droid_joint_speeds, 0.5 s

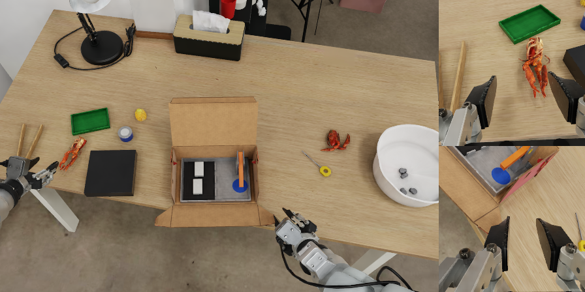R joints 79 47 -140 126 84 4 21, 508 -146 119, 70 36 -62, 69 -58 44, 29. L joints -25 -1 78 -97 -89 12 -4, 576 499 83, 80 -4 -59, -6 -100 -2, 51. Camera 170 -43 1049, 48 7 -88, 15 -99 0

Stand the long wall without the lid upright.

[-0.15, 0.06, 0.00, 0.07, -0.35, 0.04, 0.25, 0.70, -0.08, 0.01, -0.07, -0.23, -0.03, 0.23, -0.12, 0.48]
